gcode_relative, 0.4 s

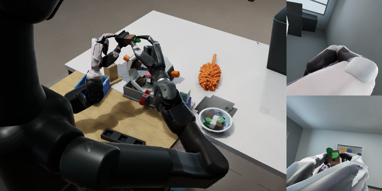R 424 -6 376, -15 82 55, 99 8 15, 22, tips -14 91 166, -12 130 173, -20 99 121, -39 101 117, -57 106 111. L 440 71 346, 67 -61 42, -18 41 89, 18, tips 8 103 163, 7 145 175, 24 114 117, 31 107 108, 55 106 110. Camera -214 -485 834, 62 44 -65, 57 -82 -2

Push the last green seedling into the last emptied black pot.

T1 G91 G1 X6.6 Y7.3 Z-5.9 A-0.2 B0.0 C0.0 S0.0
T2 G91 G1 X0.4 Y-0.5 Z-0.8 A0.1 B0.2 C0.2 S0.0
